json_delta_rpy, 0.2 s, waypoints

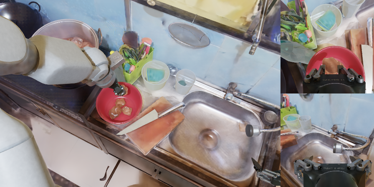R 294 -341 186, 77 22 -60, 27 -96 0, 102. L 504 199 144, 21 -22 -95, -73 -69 0, 33. Camera 81 74 1007, 44 5 -90, 12 -99 0

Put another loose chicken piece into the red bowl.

{"left": {"position": {"x": -3.8, "y": -4.2, "z": -29.5}, "rotation": {"roll": 0.9, "pitch": 0.5, "yaw": -0.4}, "grip": 0.26}}
